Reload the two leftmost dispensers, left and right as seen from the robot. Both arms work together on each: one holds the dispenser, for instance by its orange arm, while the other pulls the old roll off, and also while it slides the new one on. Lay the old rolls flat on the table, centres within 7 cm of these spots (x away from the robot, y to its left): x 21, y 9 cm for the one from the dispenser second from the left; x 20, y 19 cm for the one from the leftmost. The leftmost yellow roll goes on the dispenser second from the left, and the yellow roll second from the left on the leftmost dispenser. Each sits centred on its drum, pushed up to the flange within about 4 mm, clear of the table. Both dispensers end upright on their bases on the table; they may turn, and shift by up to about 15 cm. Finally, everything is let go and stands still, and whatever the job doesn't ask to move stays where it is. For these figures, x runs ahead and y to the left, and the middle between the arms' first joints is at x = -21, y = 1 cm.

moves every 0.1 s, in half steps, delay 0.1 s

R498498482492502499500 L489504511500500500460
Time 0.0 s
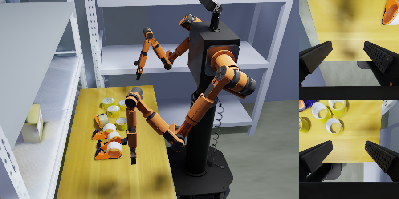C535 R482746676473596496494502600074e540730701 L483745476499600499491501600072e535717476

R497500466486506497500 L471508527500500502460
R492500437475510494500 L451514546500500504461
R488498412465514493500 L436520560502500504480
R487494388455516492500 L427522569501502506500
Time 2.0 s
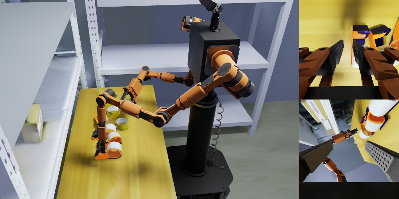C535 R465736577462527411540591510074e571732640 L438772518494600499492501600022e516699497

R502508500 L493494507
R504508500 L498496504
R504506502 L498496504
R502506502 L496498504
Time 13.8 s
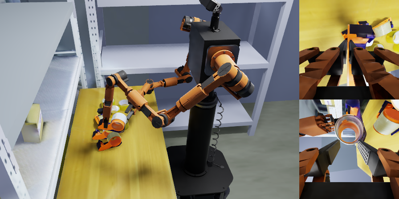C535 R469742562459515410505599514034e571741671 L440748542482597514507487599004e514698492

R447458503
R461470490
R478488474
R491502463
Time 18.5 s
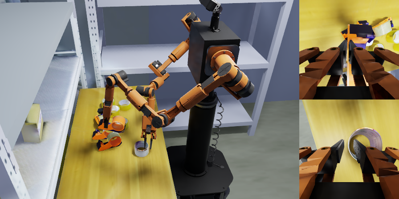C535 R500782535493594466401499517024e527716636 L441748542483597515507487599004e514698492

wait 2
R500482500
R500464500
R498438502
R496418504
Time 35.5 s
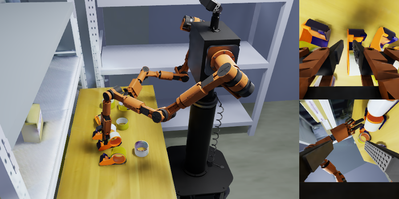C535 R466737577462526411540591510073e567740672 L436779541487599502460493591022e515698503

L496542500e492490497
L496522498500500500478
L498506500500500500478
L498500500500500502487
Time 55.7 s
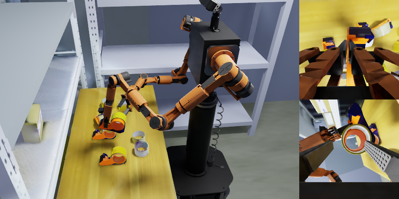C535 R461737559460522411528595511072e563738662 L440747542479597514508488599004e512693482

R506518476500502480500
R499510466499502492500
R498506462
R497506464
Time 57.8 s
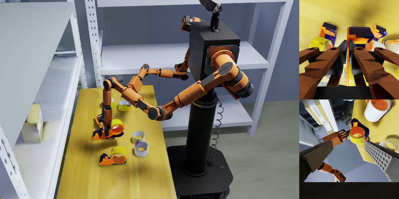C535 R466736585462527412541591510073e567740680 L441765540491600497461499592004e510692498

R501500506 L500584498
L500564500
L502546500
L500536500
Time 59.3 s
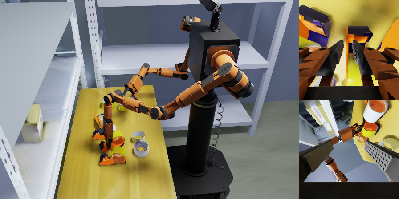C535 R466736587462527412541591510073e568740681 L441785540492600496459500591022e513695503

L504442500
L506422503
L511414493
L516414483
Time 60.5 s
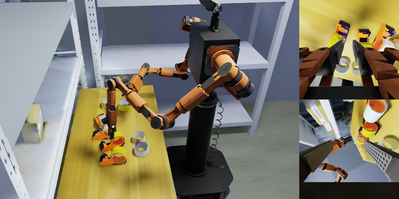C535 R466736587462527412541591510073e568740681 L449755529492600496459500591022e513696487

hold
hold
hold
hold
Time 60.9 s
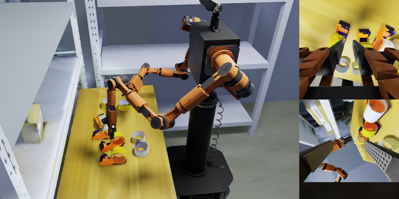C535 R466736587462527412541591510073e568740681 L449755529492600496459500591022e513696487

hold
hold
hold
hold
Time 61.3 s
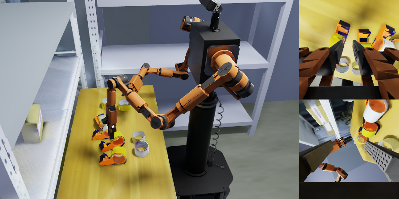C535 R466736587462527412541591510073e568740681 L449755529492600496459500591022e513696487

hold
hold
hold
hold
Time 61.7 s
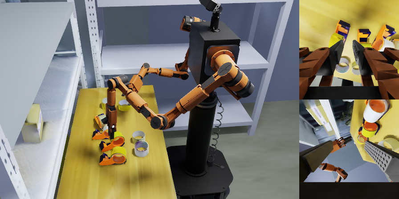C535 R466736587462527412541591510073e568740681 L449755529492600496459500591022e513696487

done
